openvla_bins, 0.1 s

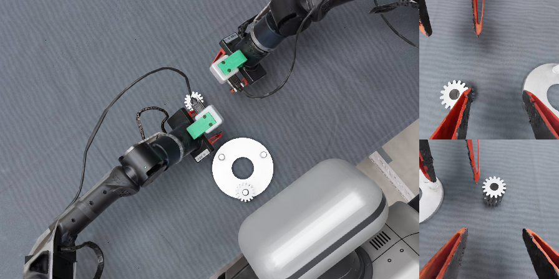R 34 -136 1263, -52 43 74, -61 -79 4, 58. L -3 -33 1267, 52 -35 78, 60 80 -4, 58. Camera 1344, 0 -6 -100

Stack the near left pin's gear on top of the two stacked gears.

128 128 128 128 128 128 165 131 132 128 128 128 128 165
